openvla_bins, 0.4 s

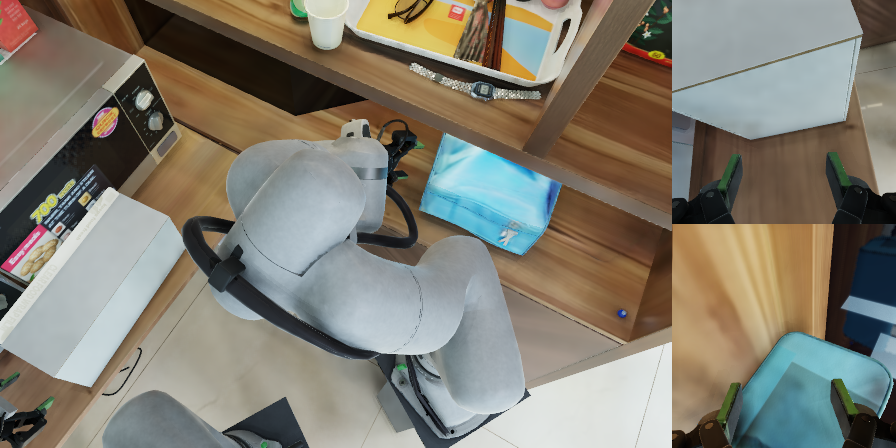R 182 -154 1150, 72 -11 68, 37 -77 -52, 74. L -584 318 924, 20 -28 94, 81 58 1, 72. Camera 1037, 0 -43 -90

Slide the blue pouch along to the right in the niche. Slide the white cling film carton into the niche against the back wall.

136 126 133 125 135 124 224 132 123 130 124 115 118 216
